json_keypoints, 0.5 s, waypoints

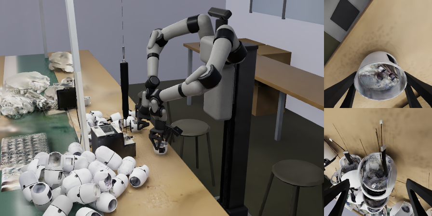R 368 -178 63, 24 -48 -84, 17 88 -45, 89. L 341 97 45, 0 1 -100, 76 65 1, 69. Camera 930 1692 857, -33 -88 -34, -94 35 0
{"right": {"points": [338.8, -120.2, 164.3, 358.3, -225.4, 87.4, 377.1, -130.0, 38.6]}, "left": {"points": [340.0, 96.3, 164.6, 374.5, 126.3, 45.0, 306.5, 68.2, 44.2]}}

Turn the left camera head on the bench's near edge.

{"right": {"points": [340.9, -124.8, 153.2, 358.7, -230.9, 76.7, 379.2, -134.7, 27.3]}, "left": {"points": [340.6, 96.9, 164.6, 371.7, 123.2, 44.7, 309.3, 71.4, 44.5]}}
